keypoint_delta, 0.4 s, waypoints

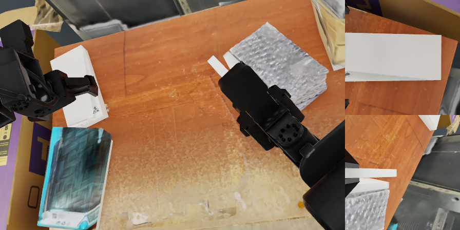R -67 642 266, -41 60 68, 79 -14 60, 14. L -422 675 302, -6 98 17, 94 0 35, 107. Camera 739, -28 90 34, 96 29 0

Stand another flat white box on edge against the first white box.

R502505497511498508489502491 L500500500496500498504500502
